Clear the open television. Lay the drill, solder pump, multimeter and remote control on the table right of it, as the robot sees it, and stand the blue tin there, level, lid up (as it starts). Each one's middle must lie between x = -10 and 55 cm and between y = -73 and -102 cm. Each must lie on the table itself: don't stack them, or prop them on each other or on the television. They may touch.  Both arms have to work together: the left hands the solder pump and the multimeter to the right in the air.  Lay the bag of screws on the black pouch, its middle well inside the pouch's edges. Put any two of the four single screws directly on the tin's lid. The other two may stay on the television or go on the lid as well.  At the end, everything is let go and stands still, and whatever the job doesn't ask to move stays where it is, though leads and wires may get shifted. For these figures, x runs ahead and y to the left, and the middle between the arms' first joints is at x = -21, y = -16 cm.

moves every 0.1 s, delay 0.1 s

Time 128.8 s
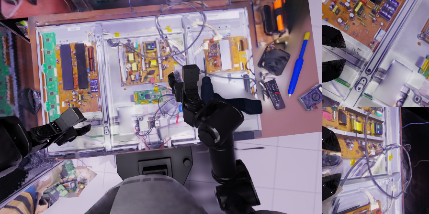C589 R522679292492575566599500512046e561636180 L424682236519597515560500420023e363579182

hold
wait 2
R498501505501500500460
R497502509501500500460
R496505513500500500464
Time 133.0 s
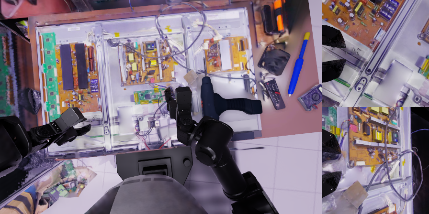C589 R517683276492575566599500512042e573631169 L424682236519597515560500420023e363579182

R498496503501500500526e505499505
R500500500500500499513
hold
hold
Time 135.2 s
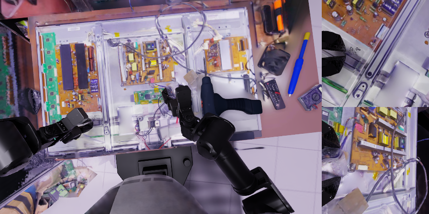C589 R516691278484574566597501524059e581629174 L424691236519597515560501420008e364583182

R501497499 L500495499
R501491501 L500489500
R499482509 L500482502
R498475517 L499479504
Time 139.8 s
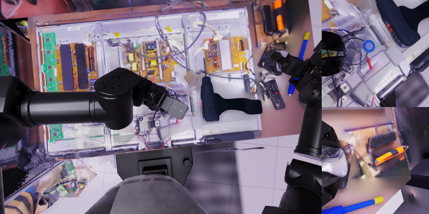C589 R645691319515574565597500477059e602611205 L514675255535593486450506414007e415590239

R500510500 L534520501501507498494
R500504501500500500518 L518513500500503499494e516513497
R499503500499500500518 L505507498e504510496
R499502499499500500516 L500502497
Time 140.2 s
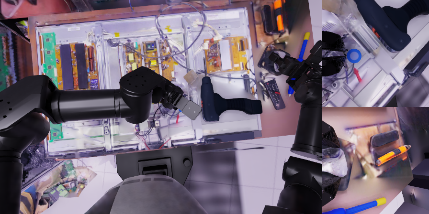C589 R645694319515574565597500477064e601612207 L525680256536592485443509419007e425594240

R500501499500500500507 L500502499
L499502499
L499502498
L500501498
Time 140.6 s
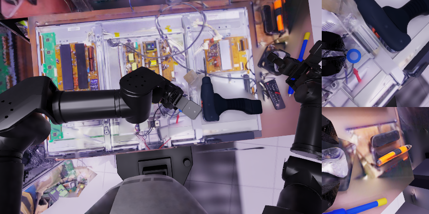C589 R645695319515574565597500477076e601612207 L525680256537592485443509418007e426594240

L500501498
L500501498
L500501498
L500501498
L500501498
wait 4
R498490499499499499500 L503503497
R497480497499498499500 L507506494
R493470493498494497500 L512509491
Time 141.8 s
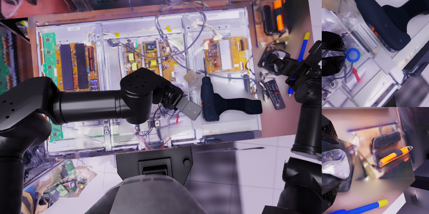C589 R643693319515575565598500478076e602612205 L526681255537592484443509418007e426595240

R489468487496490495500 L513512491
R479465479494484493500 L509513493
R473464473492480492500 L505513495
R468468469491477491500 L502510499e503511494
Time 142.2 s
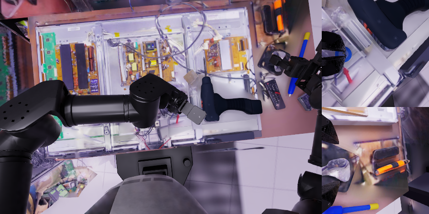C589 R636680312509578561600492495076e609605197 L530685252537592484443509418007e430598239

R465472466490475490500e521469478 L501508500e501510494
R464479463489475489500e518469482 L501504499
R465483465489475489500
R465490465489474489500 L501500502501500500516
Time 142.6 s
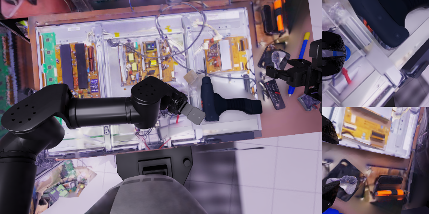C589 R622669299500586551593481531076e618593188 L530688252537592484443508418007e431601237

R466495465489474489500 L500500501501500500516
R466500465488475490500 L500500501500500500513
R467501466489475490500 L501500500500501500505
R468501467489474489500 L495491500
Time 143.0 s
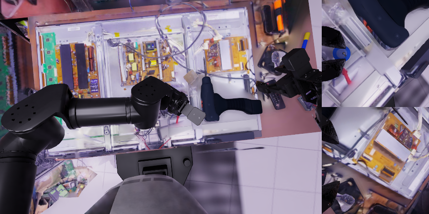C589 R608667286497593537572477565076e622580187 L530687252537592484443509418020e430601237

R468502466489474490500 L489482500e486499499
R468501468489474490500 L477477501500499500500e474496498
R469502468488475490500 L469477499500498500500
R470503470489475490500 L454481496500497502500
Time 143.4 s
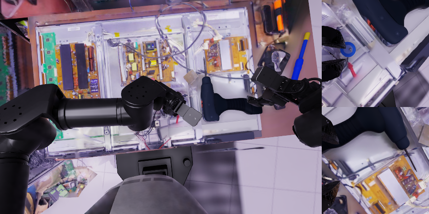C589 R595667273500598521540481590076e624572191 L524681251536592484443508418021e423600237

R471504471489475490500 L445483497501497502500
R474508472489476491500 L438490495500496503500
R477510476490478492500 L436495494500495503500
R482514478492482493500 L435499492500493504500e448495470
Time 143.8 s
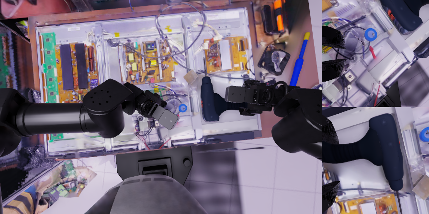C589 R584668262509599507505492600076e623566202 L502676249534593486447506415021e404595232

R485514483493485494500 L434500492500491504500e450496464
R492509490496492496500 L436500489499489504500
R498503497499497499500 L434500490500488504500
L436499490500487504500
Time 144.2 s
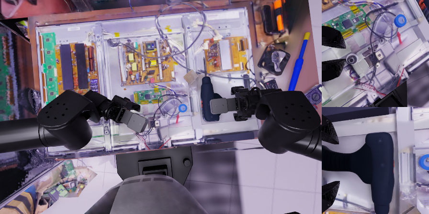C589 R579672257514599502488500599076e620564212 L476676245530595489458503409021e385592219

L435500489500485505500
L436500489500482506500
L435500487500480506500e472486450
L436501487500478506500e477486451
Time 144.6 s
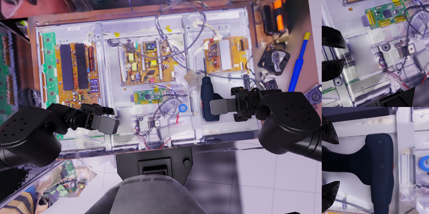C589 R579673256514599502488500599076e620564211 L449676241524597496480501402021e370585202

L437503486499476506500
L443507487499477506500
L448510489500479506500
L459513490500482505500
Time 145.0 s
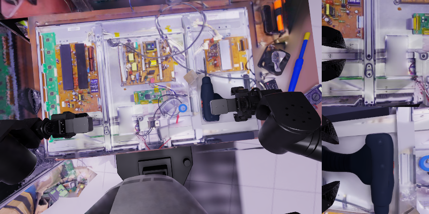C589 R579673256514599502488500599076e620564211 L426678236517599502512500401021e363579186

L465515493499484505500
L481509497499492503500
L493503500
hold
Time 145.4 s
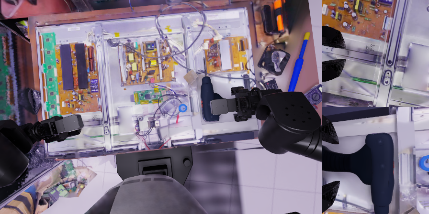C589 R579673256514599502488500599076e620564211 L415682233511599503529500404021e362577182

hold
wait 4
R500506500 L498504501
R500511501 L498508500
R500517500 L499513499
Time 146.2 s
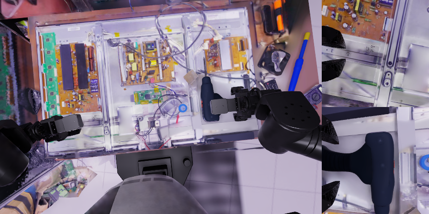C589 R579674257514599502488499599076e620564212 L414683234511599504529501404021e362577182

R500521500 L501516498
R500523499 L501516498
R500524498 L501514498
R500522498 L501510499
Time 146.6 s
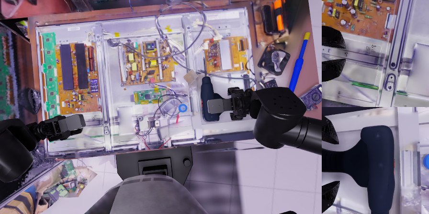C589 R579682257514599502488499599076e618564218 L414689234511599504529501404021e363579183

R500520498 L501507499
R500515499 L501504499
R499512499 L502502499
R499507499499500500460 L502500500500500499479
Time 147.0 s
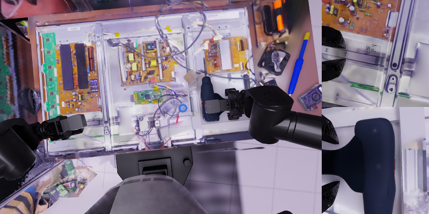C589 R580689257514599502488500599076e616566222 L414691234511599504529500404021e363580183

R499503499499500500460 L501500500500500499479
R499500499500500500460 L500500499500500500486
R499500498500500500460 L500501499500500500493
R499500498500500500460 L500501499500500500493
